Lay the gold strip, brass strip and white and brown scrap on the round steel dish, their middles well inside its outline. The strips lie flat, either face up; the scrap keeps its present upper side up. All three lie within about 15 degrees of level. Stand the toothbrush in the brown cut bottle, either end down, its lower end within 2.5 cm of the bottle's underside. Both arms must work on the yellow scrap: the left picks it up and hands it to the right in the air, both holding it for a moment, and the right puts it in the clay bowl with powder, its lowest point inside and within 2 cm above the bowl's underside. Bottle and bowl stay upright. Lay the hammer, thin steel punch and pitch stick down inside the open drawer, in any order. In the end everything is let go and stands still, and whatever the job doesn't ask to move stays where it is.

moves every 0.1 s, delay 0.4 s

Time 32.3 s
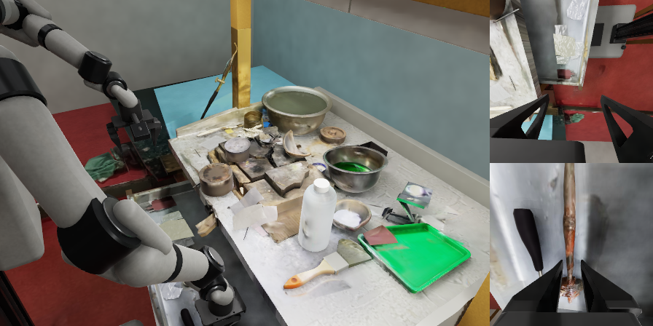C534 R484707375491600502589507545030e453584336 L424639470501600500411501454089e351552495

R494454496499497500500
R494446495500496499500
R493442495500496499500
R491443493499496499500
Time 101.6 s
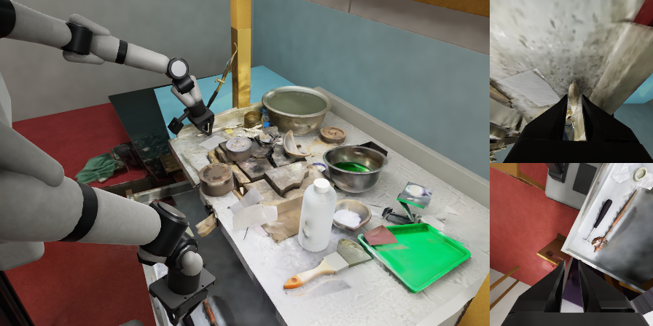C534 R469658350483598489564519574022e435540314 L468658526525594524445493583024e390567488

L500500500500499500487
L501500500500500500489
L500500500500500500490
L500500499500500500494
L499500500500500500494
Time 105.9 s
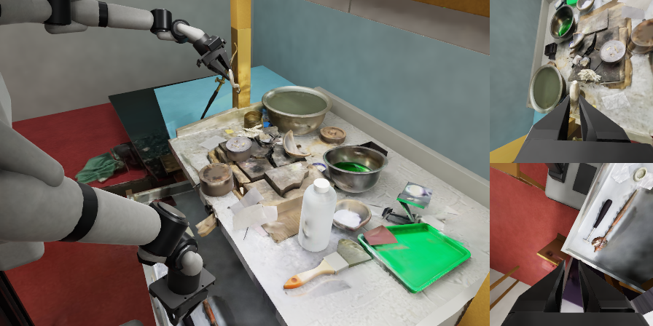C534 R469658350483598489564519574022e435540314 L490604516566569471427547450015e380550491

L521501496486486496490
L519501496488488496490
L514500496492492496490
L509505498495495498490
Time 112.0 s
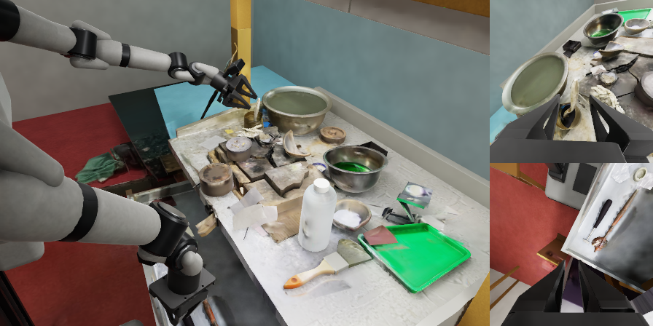C534 R469658350483598489564519574022e435540314 L504625518584549477460526412050e391569488

L488492500516511503500
L488493497516512504500
L487495498516511504500
L488494498516511504500
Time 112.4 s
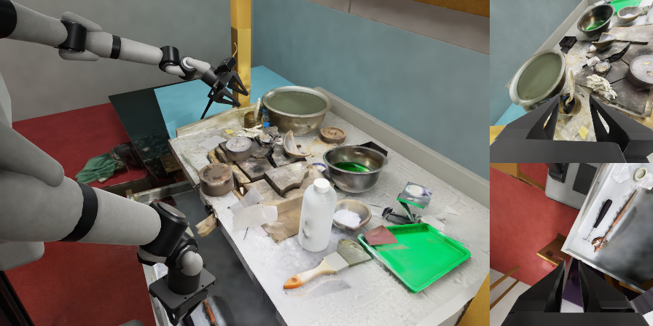C534 R469658350483598489564519574022e435540314 L498623519581554477453534419050e385565491

L488494498516512504500
L488494498516512503500
L488496498515512504500
L488498498515511504500
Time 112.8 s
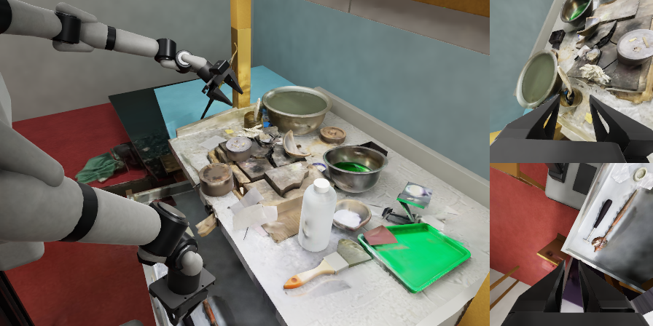C534 R469658350483598489564519574022e435540314 L492623518572566478437548439050e382560491

L488499499516511503500
L489500499516512503500
L491503502516511503500
L493505502516511503500
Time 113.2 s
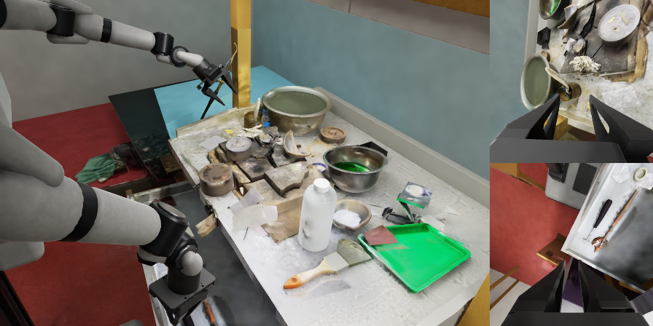C534 R469658350483598489564519574022e435540314 L488622517565573481427554458050e381556491

L496508501515512504500
L498509502515512504500
L502509502515512503500
L502509504515511503500
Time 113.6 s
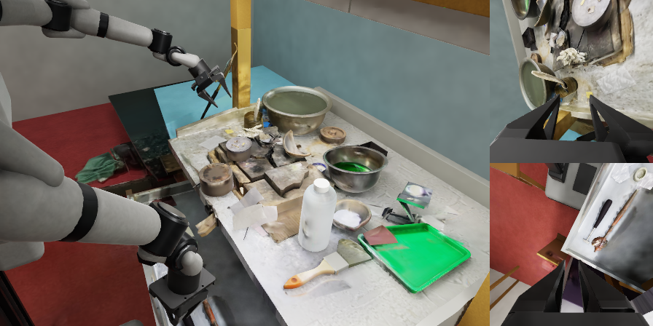C534 R469658350483598489564519574022e435540314 L483625517558580489419556483050e380552491

L502509505515511503500
L503509504516512503500
L503510504516512504500
L503510503515512504500
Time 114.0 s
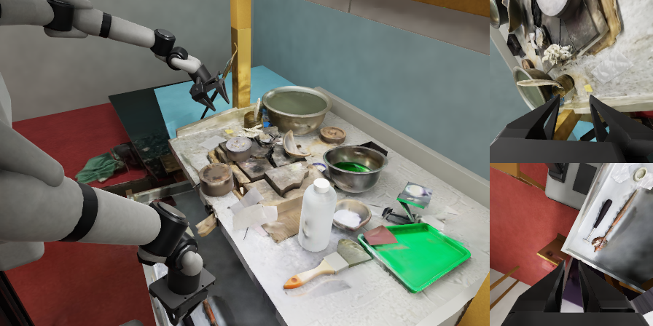C534 R469658350483598489564519574022e435540314 L481629518552585497415552509050e382552490

L504509504515511503500
L504509504515511503500
L504509505515511504500
L505508506516511503500
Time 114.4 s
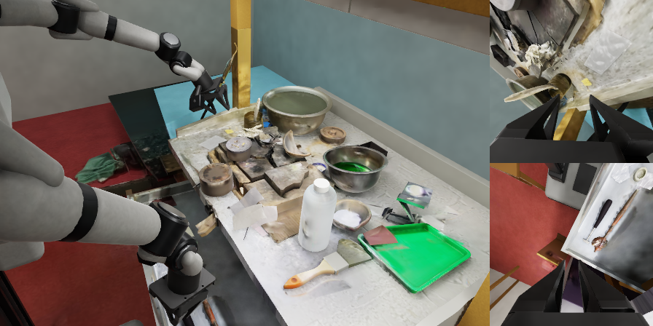C534 R469658350483598489564519574022e435540314 L481635520547588509415542533050e386553488

L505507505516512503500
L505508505515512503500
L505508506515511503500
L505508506515511503500
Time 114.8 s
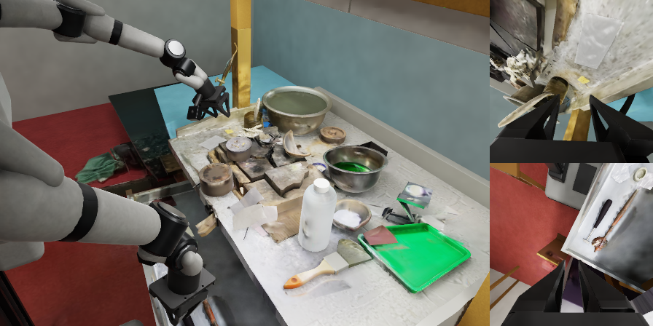C534 R469658350483598489564519574022e435540314 L482640522543587522421525556050e390554486

L504505502509507502500
L504504502504503500500
L503505504503502500500
L502507504503502501500
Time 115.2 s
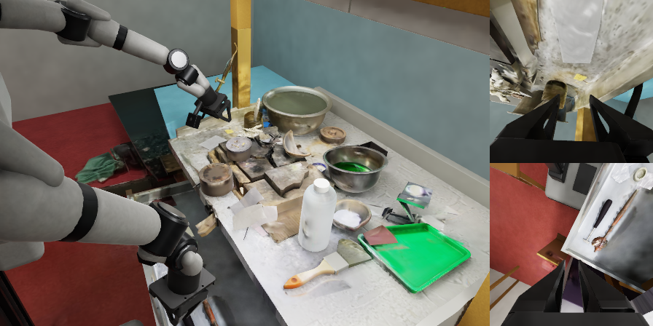C534 R469658350483598489564519574022e435540314 L483644525543584533431507572050e393556484

L502506501
L503505500501502500500e501507501
L503505502502502500500
L501506502
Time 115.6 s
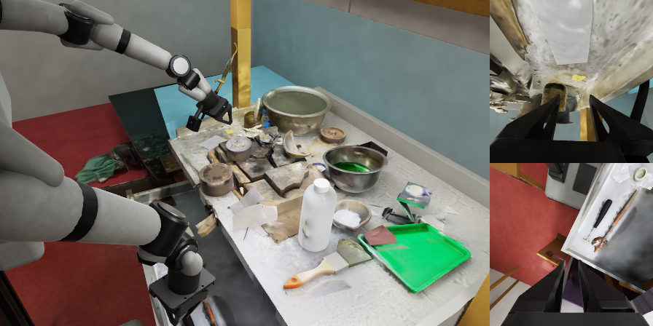C534 R469658350483598489564519574022e435540314 L484646526543583536433503574050e395557483

L500505502
L501501500
L503498499
L503498500
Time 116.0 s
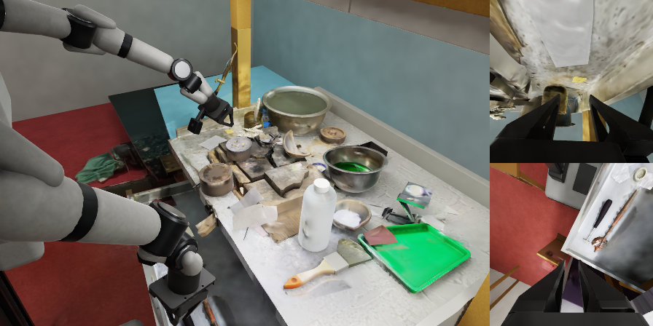C534 R469658350483598489564519574022e435540314 L484649527543582537434500575050e396560482

L502498500
L502498500
hold
hold
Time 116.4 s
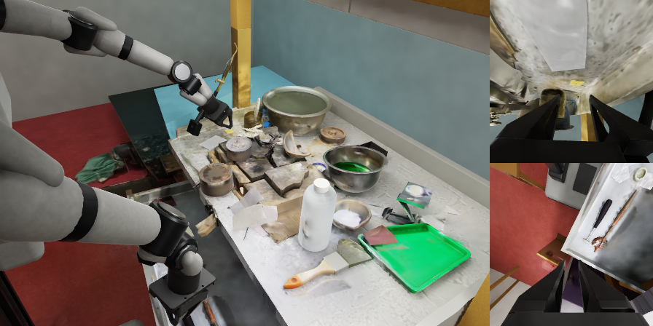C534 R469658350483598489564519574022e435540314 L484650527543582537434500575050e396561482

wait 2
L502506503501505500492
L504512506501508500492
L502517505500508501492
L500513498499504501500
L502510497499502500500
L503508500
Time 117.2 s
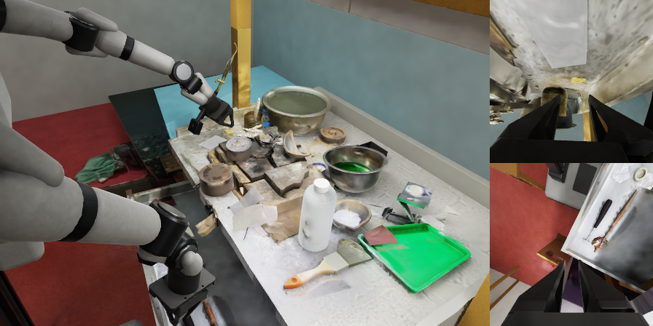C534 R469658350483598489564519574022e435540314 L486650529546581536439500579043e398562481

L502508501500502500500
L500510500
L501509500499502500500
L501508499
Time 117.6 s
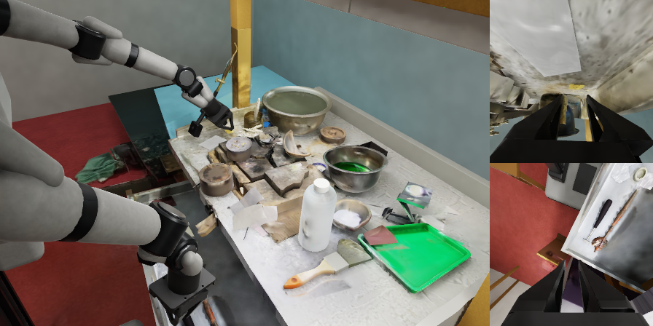C534 R469658350483598489564519574022e435540314 L487653530548581534443500582040e402566478

L501508499
L500507499
L499506499
L498504499
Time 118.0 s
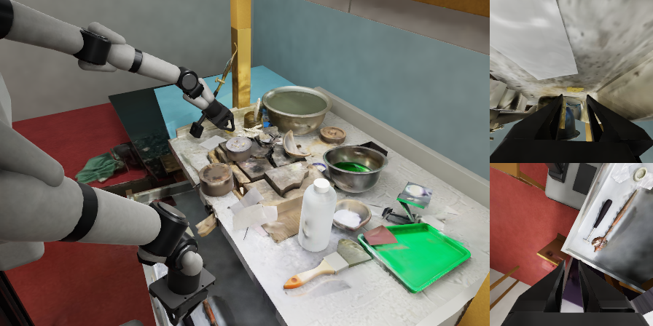C534 R469658350483598489564519574022e435540314 L487656531549581532445500583040e405569475

L499502499
hold
hold
hold
